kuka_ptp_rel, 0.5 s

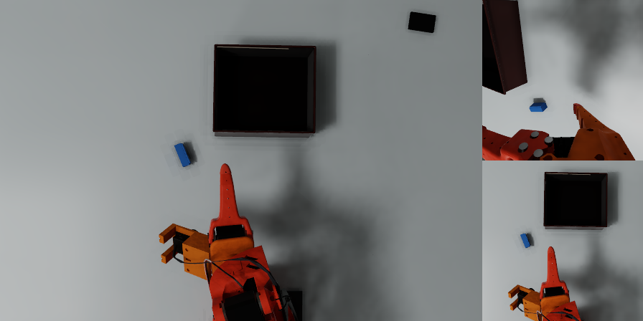R joints -18 -82 74 69 -12, 128 40 56, 46 15 -88, -89 -2 -46, 92. Camera 180 23 604, 3 -1 -100, 1 -100 1

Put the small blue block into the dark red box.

PTP_REL {A1 -3.56, A2 20.58, A3 -10.25, A4 -5.59, A5 -21.76}
GRIP(51.4)
